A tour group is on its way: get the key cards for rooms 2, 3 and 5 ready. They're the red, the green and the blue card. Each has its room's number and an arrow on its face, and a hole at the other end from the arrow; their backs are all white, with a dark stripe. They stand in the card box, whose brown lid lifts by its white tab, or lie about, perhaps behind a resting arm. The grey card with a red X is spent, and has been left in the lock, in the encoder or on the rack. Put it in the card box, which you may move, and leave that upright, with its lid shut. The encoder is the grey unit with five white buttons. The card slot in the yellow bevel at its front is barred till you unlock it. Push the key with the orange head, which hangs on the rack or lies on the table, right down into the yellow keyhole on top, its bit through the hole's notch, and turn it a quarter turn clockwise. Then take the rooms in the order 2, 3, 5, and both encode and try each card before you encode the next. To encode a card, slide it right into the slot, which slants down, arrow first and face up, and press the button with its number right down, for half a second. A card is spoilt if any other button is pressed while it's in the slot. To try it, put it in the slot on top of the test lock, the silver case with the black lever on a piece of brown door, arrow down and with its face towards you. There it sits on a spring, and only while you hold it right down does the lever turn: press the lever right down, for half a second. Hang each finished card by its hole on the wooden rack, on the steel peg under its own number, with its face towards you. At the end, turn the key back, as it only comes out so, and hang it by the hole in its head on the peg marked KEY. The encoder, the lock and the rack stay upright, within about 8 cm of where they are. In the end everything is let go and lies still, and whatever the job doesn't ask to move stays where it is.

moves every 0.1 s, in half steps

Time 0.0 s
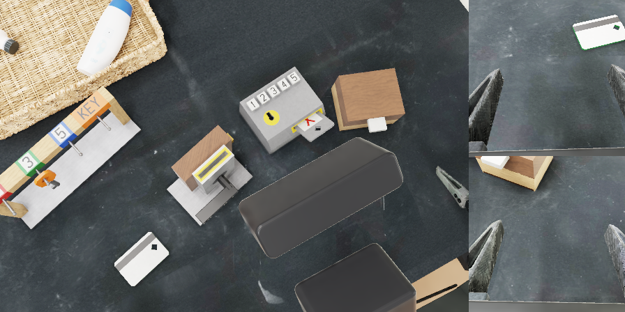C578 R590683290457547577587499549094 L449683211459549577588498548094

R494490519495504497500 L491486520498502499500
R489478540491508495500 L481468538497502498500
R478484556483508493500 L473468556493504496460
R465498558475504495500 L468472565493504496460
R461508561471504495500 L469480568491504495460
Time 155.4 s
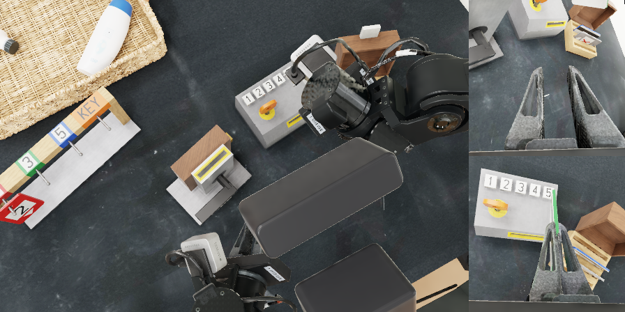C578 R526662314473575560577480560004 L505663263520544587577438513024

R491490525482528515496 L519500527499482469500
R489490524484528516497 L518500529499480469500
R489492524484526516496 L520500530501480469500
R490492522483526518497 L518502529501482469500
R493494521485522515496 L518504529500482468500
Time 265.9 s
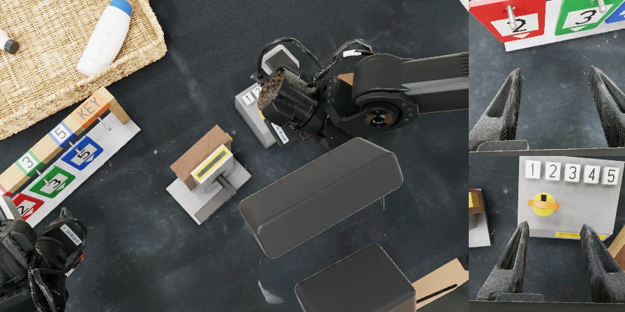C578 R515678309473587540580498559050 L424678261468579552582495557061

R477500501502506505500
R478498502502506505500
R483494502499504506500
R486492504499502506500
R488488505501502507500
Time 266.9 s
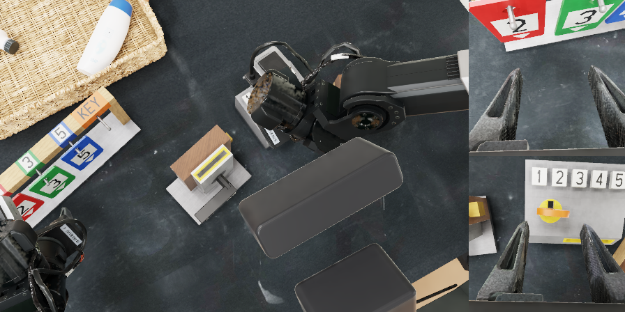C578 R512678309473587541582498557050 L424678261468579552582495557061

R497496501
R499496502
hold
hold
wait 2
R502512505499500497500
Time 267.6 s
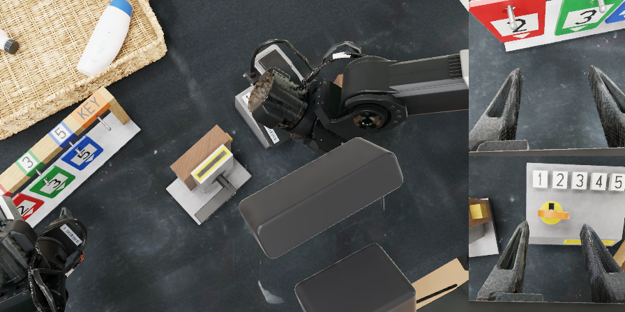C578 R512678309472587541582499557050 L424678261468579552582495557061

R502522508
R503524511500500496500
R505524507
R499518506
R494516506
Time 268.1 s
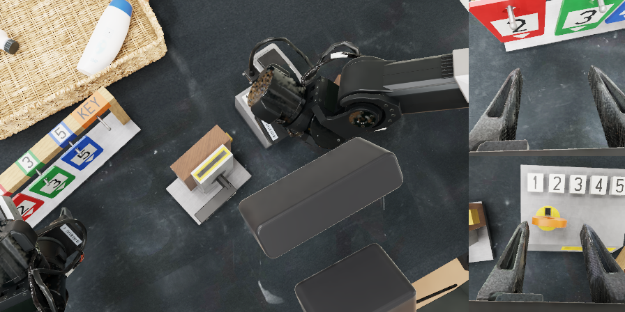C578 R512681311473587541582499557050 L424678261468579552582495557061

R490514506500500500500
R488516505501500503500
R494512503
R499510502
R501506503
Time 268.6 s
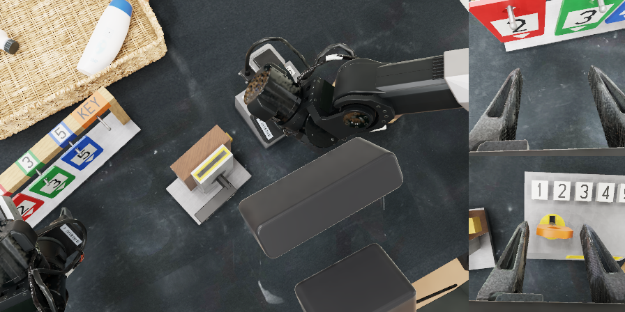C578 R510683312471586541582500557050 L424678261468579552582495557061

R500506500499498497460
R500504500499500497460
R500504500500500500463
R500504500500500500470
R502504501500500500470
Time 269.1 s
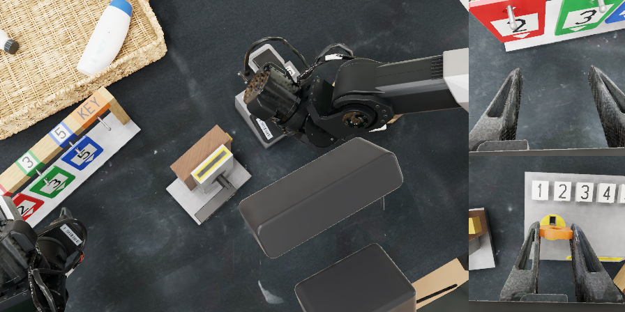C578 R510683312471586541582500557030 L424678261468579552582495557061

R502502501501500498471
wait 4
R500502500500486500490
R500500500499470502490
R503500502499466502490
R503500502499466502490
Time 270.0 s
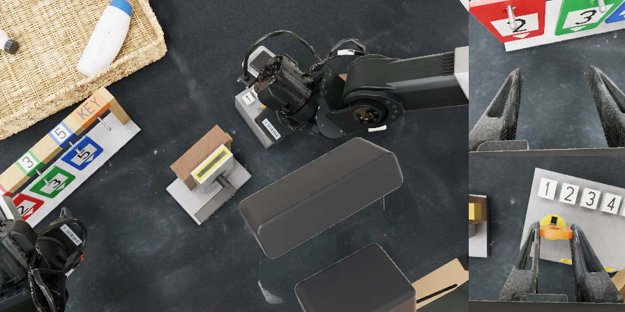C578 R510683312463586534568500573030 L424678261468579552582495557061

R502500501500468500490
R502500501500468500490
R501500503500466500490
R501500503499466502490
R501500503501466503490
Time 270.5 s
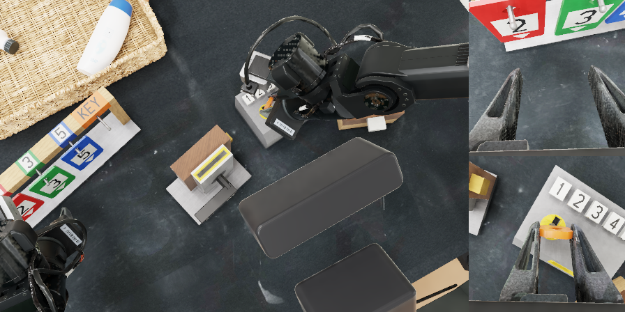C578 R509683311454586521541500591030 L424678261468579552582495557061

R501500503502466501490
R501502503500466500490
R499506502498466499490
R499506502499466497490
R499506502501466498490
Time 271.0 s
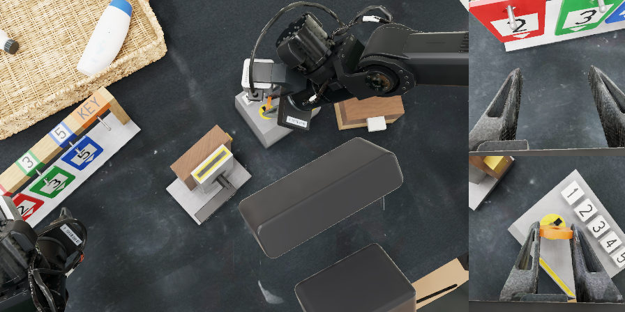C578 R509683311450586505509499600030 L424678261468579552582495557061

R499506502500466500490
R499504502498466499490
R499506502499466497490
R497506501501466498490
R497506501500466500490
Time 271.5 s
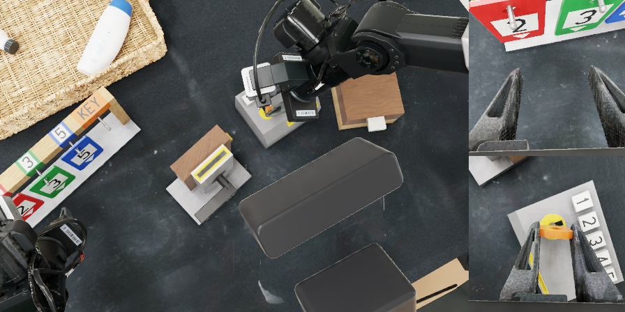C578 R509683311451586489477499597030 L424678261468579552582495557061

R497506501498466499490
R497506501499466497490
R497506501499466497490
R497506501498472499490
R497506501498480499490
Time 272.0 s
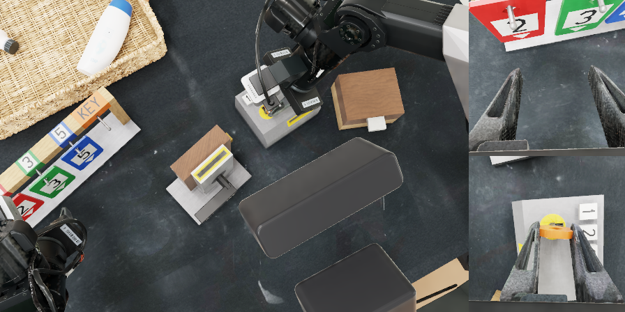C578 R509683311456586475450499587030 L424678261468579552582495557061

R497504501500482500490
R497506501501482498490
R497506501499482497490
R497506501498482499490
R497506501500484500490
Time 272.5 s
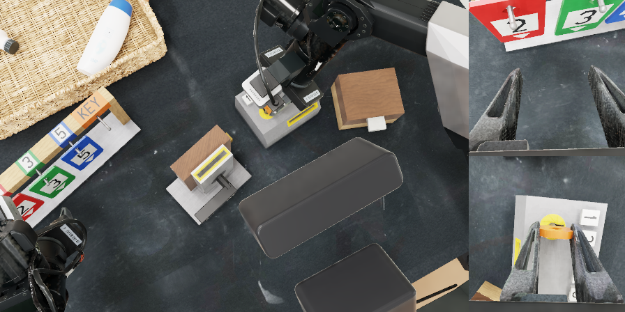C578 R509683311461586469437499578030 L424678261468579552582495557061

R497506501500484500490
R498504499499490497490
R497506501
R497504501
R498504499
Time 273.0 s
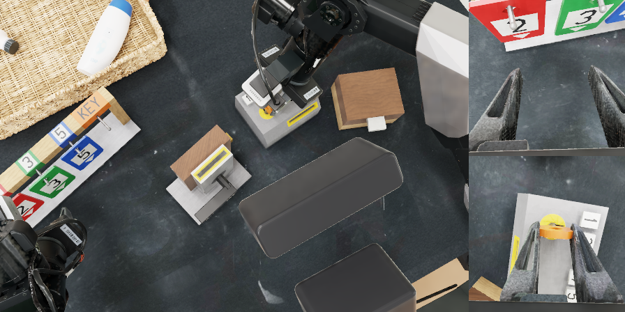C578 R509683311463587466433500574030 L424678261468579552582495557061

R498504499
R498504499
R500504500
R500504500
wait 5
R500502500500500500514
R500504500500500500510
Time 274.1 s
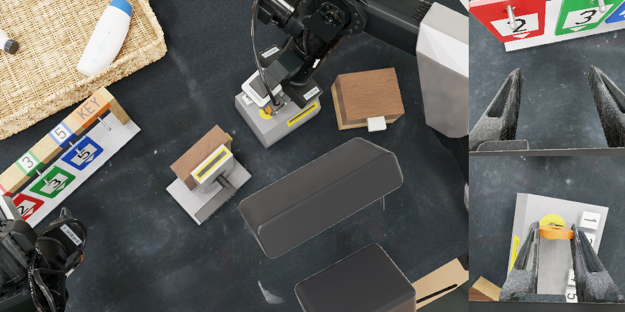C578 R509684311464587467433500574035 L424678261468579552582495557061

R500502500500498500507
R501490498
R500484500
R500486500
R503484504
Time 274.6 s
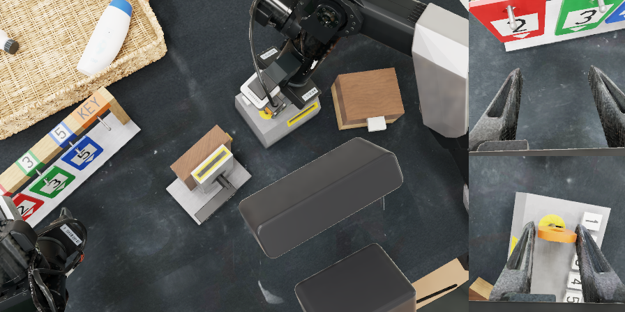C578 R509684311464587466432500573039 L424678261468579552582495557061

R506482506
R511472513
R516464516
R512474516493502508500
R507490513488502514500
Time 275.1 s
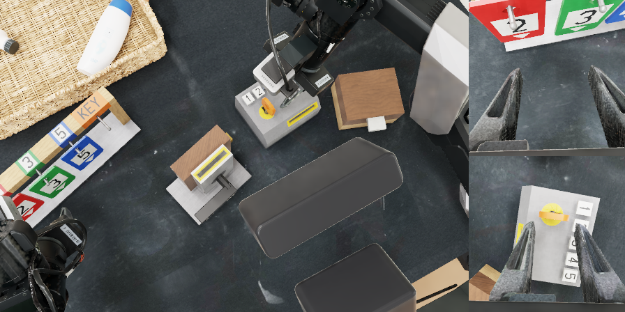C578 R512677313460584464432499574039 L424678261468579552582495557061

R513502514481504517512
R519502515478506522512
R520500513478510527507
R517504507480510528500
R513508498478508527500
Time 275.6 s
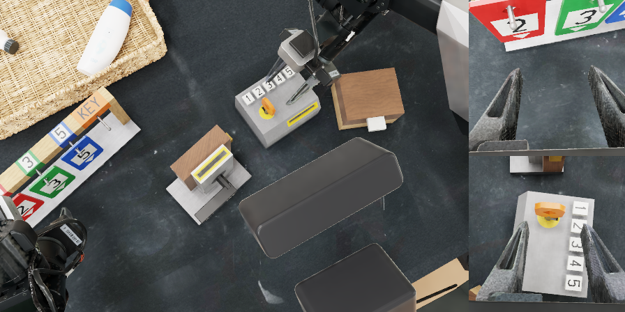C578 R514678315440564451436499577050 L424678261468579552582495557061

R510510494478508527500
R507510495487506516500
R507510495487506516500
R503506495482506524500
R506510497488504514500
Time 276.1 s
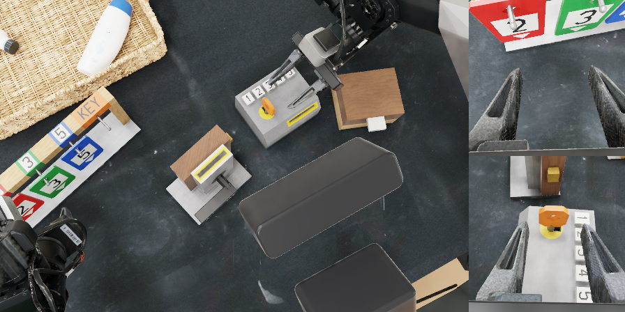C578 R515680314427543447441499580050 L424678261468579552582495557061

R501512498491504509500
R494506499488504514500
R498506499492504509500
R502506501
hold
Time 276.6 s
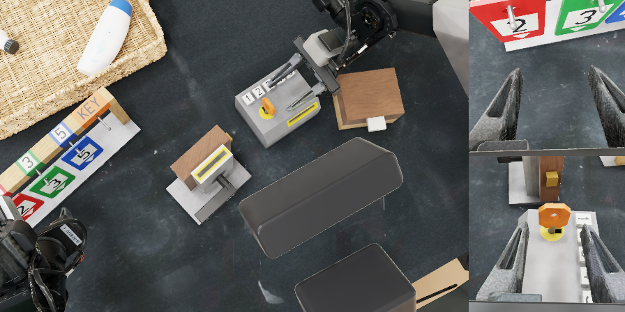C578 R514681314423535446443500582050 L424678261468579552582495557061

hold
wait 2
R493504484498498499500
R485508469496496500500
R474510472497498501500
R468508487503500502500
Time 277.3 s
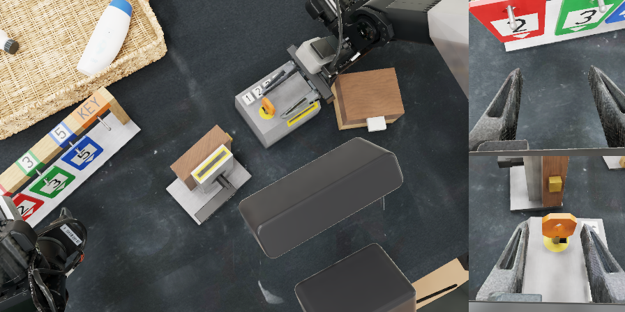C578 R511682311423534446443501582050 L424678261468579552582495557061

R481504494
R491502495
R497502496498500499460
R497502496498500499460
R499502497500500500463
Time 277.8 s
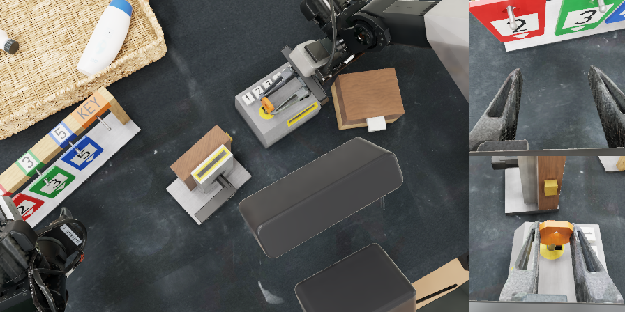C578 R509683311423534447443499582030 L424678261468579552582495557061

R499500497500500500471
R499500497500500500471
R499502497500500500471
R498494499
R497484501
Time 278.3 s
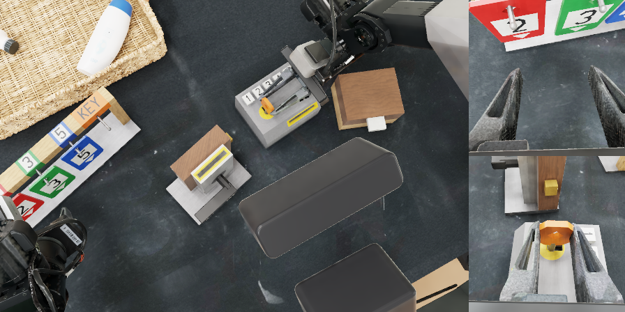C578 R509683311423535447443499582030 L424678261468579552582495557061

R496470503501500503490
R496460503
R500454500
R501454498500500500490
R501468498
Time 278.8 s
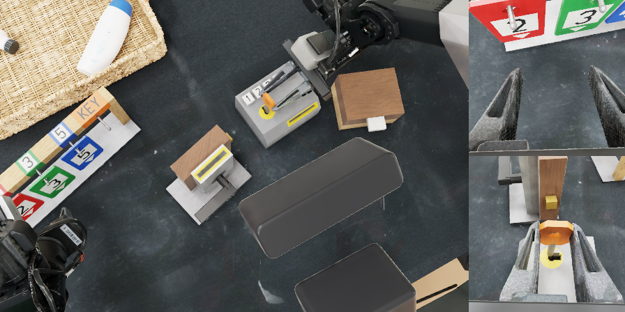C578 R509675310423534447443500582030 L424678261468579552582495557061

R499484502
R501496503
hold
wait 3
R480494498501506498490
R462490495501510494490
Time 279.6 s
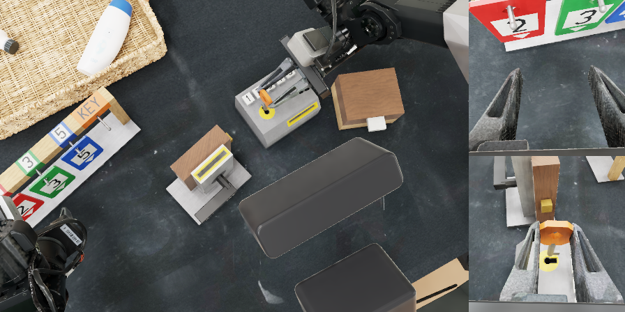C578 R507674311422536449446502584030 L424678261468579552582495557061

R443478491502514492490
R434470495502518492490
R429464497506520494490
R456476496504510497490
R454484492502512501490
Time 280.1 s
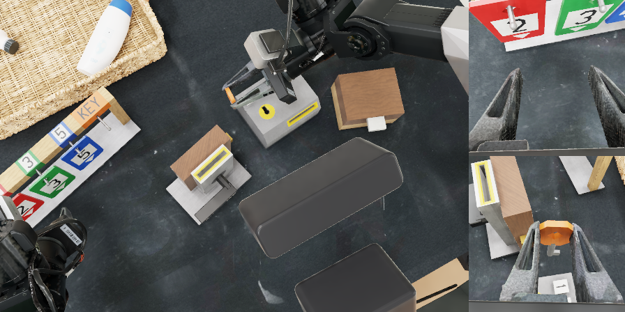C578 R493668310418543462460504592030 L424678261468579552582495557061

R438492495502524497490
R436492487504520497490
R437498481503522499490
R430502482503532499490
R451502477500520500490
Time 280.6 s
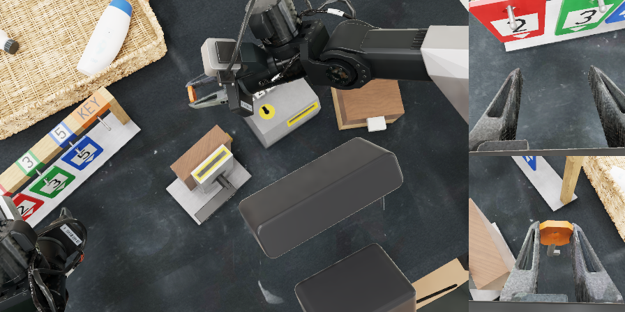C578 R478667308412546484483502599030 L424678261468579552582495557061

R456506473498518499490
R447508480499532497490
R438506468501534498490
R440510464500532496490
R442512465502534497490
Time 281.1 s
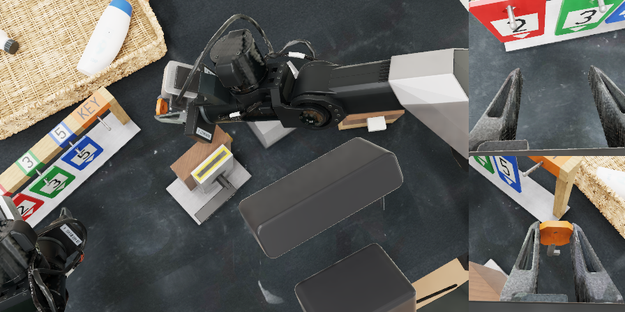C578 R465668305413549512514501599030 L424678261468579552582495557061

R439508466504534500490
R444514462503532502490
R451518465503528504490
R464520471502518501490
R472520477503516504490
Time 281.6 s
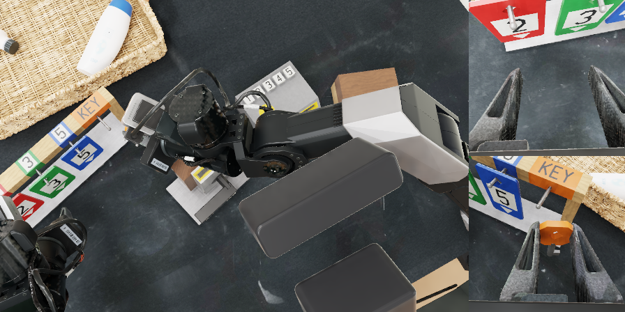C578 R455669299419546536539498592030 L424678261468579552582495557061

R476516482502518505490
R478514481502514505490
R482514483501510503490
R486514488501510503490
R486510492503512504490
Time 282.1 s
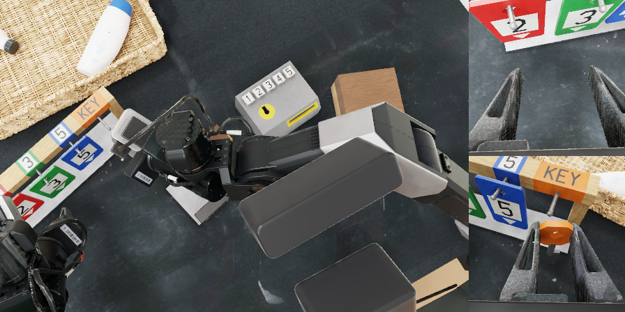C578 R451671297422543547551498586030 L424678261468579552582495557061

R486512492503514504490
R484514491501514503490
R489512491499508502490
R494508494
R499504497
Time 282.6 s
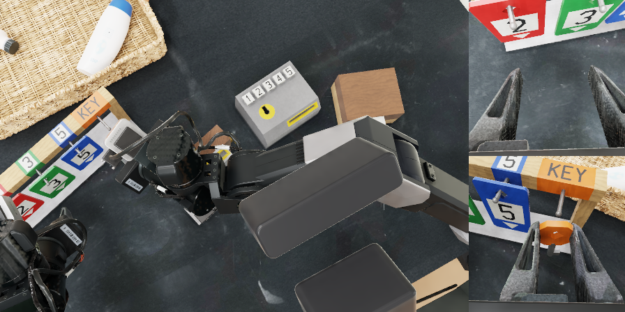C578 R449674296426541552557498582030 L424678261468579552582495557061

hold
hold
hold
hold
R495498504
R492498509
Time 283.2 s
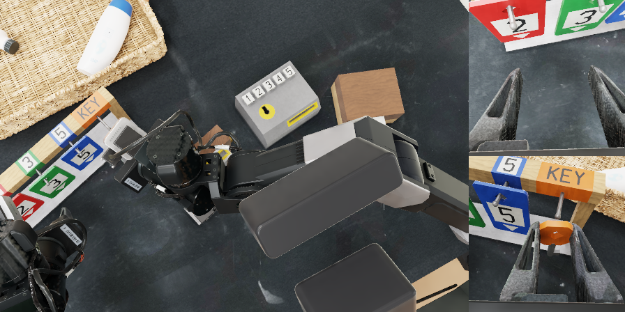C578 R448673296426541553557498582030 L424678261468579552582495557061

R489502515
R488506514
R490512513
R490512510
R490510510
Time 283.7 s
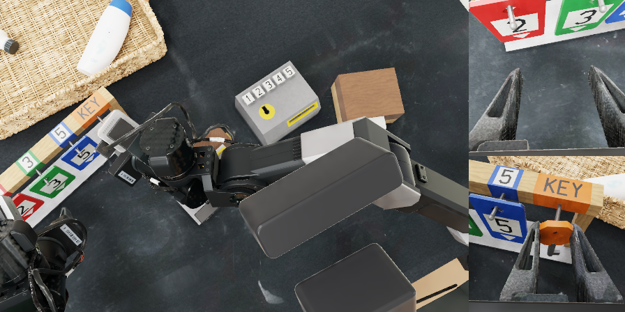C578 R446672299425540553557499582030 L424678261468579552582495557061

R491508511
R490506513
R489506512
R492506509
R492510509
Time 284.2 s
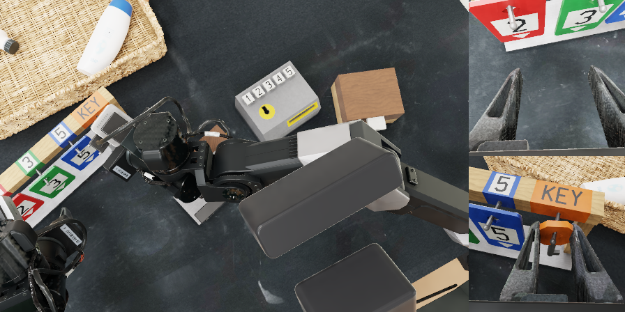C578 R444673300425540553557499582030 L424678261468579552582495557061

R491512511
R494512510
R497512505
R499508502
R499506502
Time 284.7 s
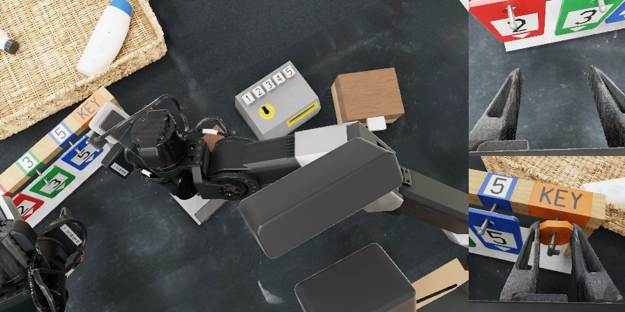C578 R443674302425540553557499582030 L424678261468579552582495557061

R499504502
R499504502
R501504503
hold
hold
